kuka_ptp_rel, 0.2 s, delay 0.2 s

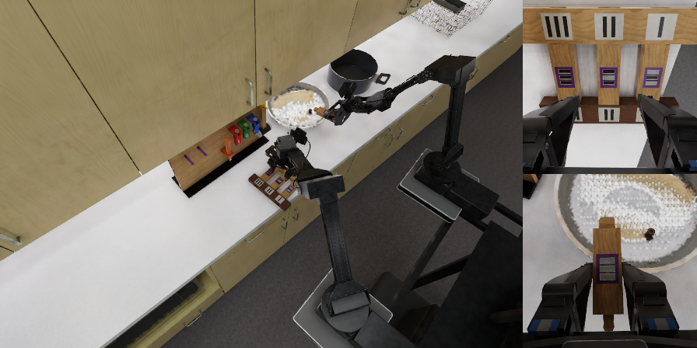R joints -10 26 36 -36 -21 16, 471 -337 149, 73 7 -68, 18 -98 9, 30. L joints -34 55 -28 1 62 57, 454 -2 75, 0 1 -100, -100 3 0, 63. Camera 85 525 1132, 35 -39 -86, -75 -67 0

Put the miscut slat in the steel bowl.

R: PTP_REL {A1 0.94, A2 3.24, A3 -4.35, A4 6.36, A5 1.47, A6 -2.79}
R: GRIP(15.7)
L: GRIP(64.1)
